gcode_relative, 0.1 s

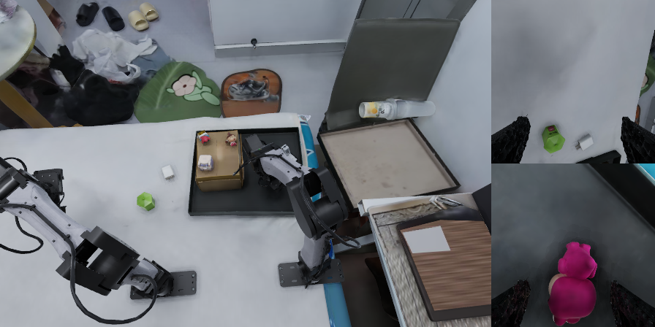R 324 -160 34, 21 -31 -93, -81 -59 1, 70. L 238 476 227, 40 18 -90, 91 4 42, 78. Camera -111 -38 959, 48 -2 -88, -8 -100 -2

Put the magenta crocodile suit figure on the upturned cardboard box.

T1 G91 G1 X-0.1 Y1.1 Z-2.2 A-0.1 B-0.2 C0.0 S70.8
T2 G91 G1 X0.0 Y0.0 Z0.0 A0.0 B0.0 C0.0 S77.9
